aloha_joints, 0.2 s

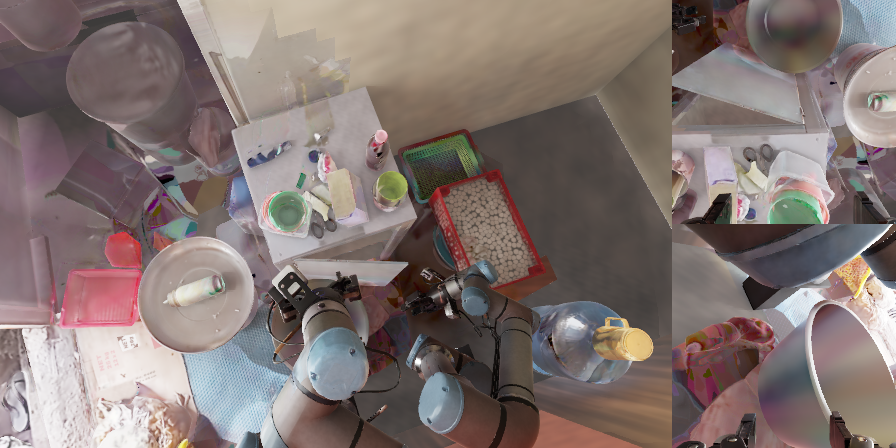R joints 44 -103 142 -84 -63 -34, 262 -127 286, -10 77 -63, 43 61 67, 57. L joints 42 -101 43 -51 -70 -43, 368 147 908, 47 -1 -88, 2 100 0, 88. Camera 266 142 1705, 25 -9 -96, -31 -95 0
[0.727, -1.767, 0.747, -0.891, -1.219, -0.757, 1.00, 0.771, -1.798, 2.480, -1.465, -1.092, -0.597, 0.65]

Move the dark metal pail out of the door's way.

[0.727, -1.767, 0.747, -0.891, -1.219, -0.757, 1.00, 0.840, -1.788, 2.507, -1.519, -1.086, -0.509, 0.66]
